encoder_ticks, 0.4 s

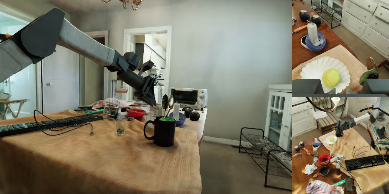R joints 13 137 123 -19 27 5, 630 68 148, 82 -28 -50, -22 -96 17, 22. Camera 177 -388 235, 67 74 -9, 74 -67 5
2194,3610,3443,1829,2355,2111,22

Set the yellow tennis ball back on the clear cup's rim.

2192,3691,3550,1823,2353,2109,45
